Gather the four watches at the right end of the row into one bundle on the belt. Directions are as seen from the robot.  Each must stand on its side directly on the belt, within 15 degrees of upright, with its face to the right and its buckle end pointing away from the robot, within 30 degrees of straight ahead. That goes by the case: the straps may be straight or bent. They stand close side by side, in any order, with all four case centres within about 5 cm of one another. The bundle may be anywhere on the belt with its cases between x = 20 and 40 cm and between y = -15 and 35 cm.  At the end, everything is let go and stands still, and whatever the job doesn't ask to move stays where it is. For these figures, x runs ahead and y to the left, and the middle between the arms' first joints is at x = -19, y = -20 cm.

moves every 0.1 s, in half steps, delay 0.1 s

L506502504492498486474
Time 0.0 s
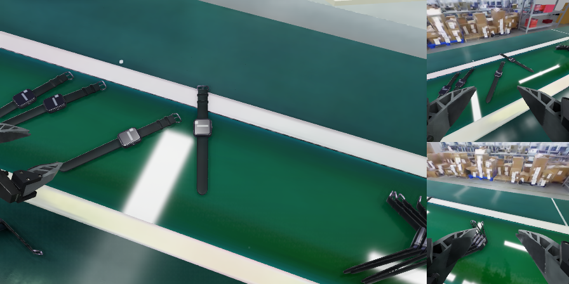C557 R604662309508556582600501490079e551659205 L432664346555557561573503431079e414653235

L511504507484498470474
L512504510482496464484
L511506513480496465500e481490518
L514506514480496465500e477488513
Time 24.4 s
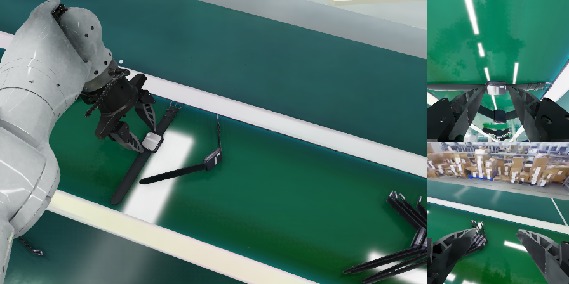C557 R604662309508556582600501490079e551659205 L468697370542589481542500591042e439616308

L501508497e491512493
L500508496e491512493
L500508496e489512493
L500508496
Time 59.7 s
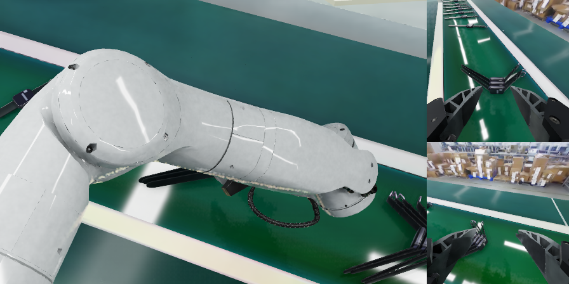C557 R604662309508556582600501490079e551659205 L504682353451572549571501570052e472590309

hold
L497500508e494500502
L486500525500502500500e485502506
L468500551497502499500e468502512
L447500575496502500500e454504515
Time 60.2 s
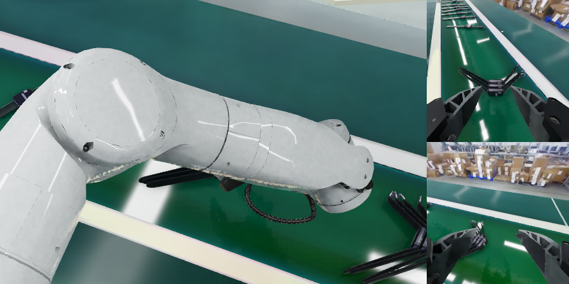C557 R604662309508556582600501490079e551659205 L502682356451572550572501569052e470591310

L428502591493502498500e442506516
L408506601491502499500e431508515
L386508607490502497500e422510514
L369510605489502493500e414510509
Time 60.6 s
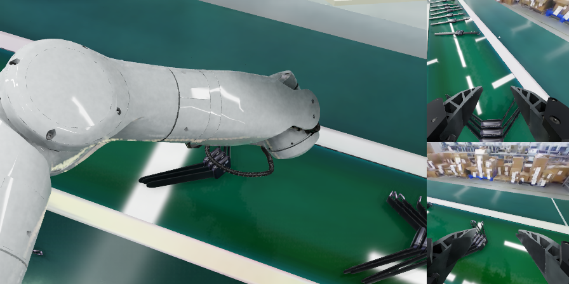C557 R604662309508556582600501490079e551659205 L484684378454576547576505565052e456592312

L350512595488502492500e408510505
L337514583488500490500e408510499
L328518565485500489500e409512492
L325516547487498488500e411510486
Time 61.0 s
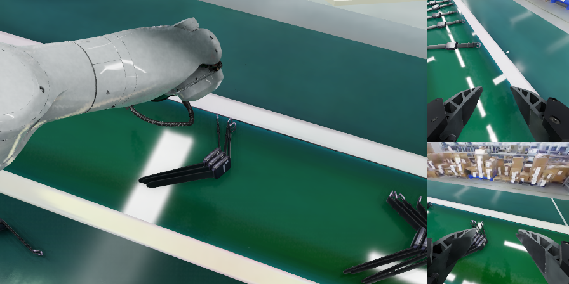C557 R604662309508556582600501490079e551659205 L458686393461582541578506563052e440594313

L327514529488496485500e415508483
L336512513487496483500e421506478
L348508500490496485500e429506476
L369506487492496486500e438504476
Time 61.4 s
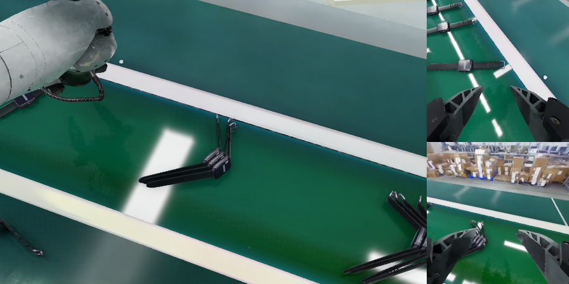C557 R604662309508556582600501490079e551659205 L421689398471590532578503562052e422595309

L395504482493496488500e451502478
L422502485495496491500e466502483
L454500492498498494500e481502490
L482500496e492500495
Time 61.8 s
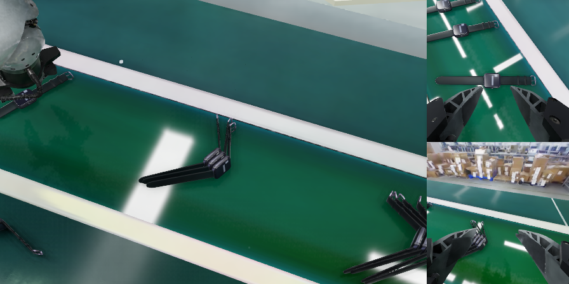C557 R604662309508556582600501490079e551659205 L406690395476593528577501564052e414595306

L496500500
hold
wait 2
L494512502
L491522505499500498500
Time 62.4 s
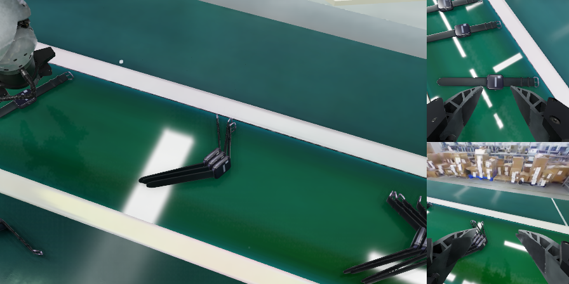C557 R604662309508556582600501490079e551659205 L404690395477593528577500564052e414596305

L491526504
L493522503498500501500
L494518502
L496514501e506526498
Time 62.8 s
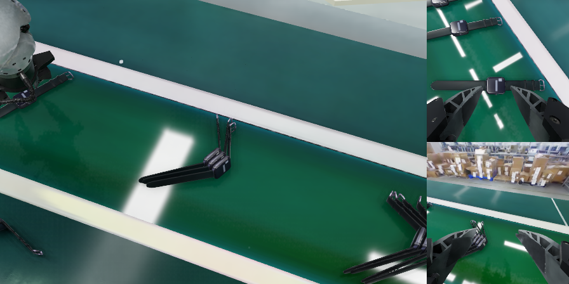C557 R604662309508556582600501490079e551659205 L403695396478594527578500563052e417600307

L496512501e503524497
L500512500499500496500
L496510501
L497510503
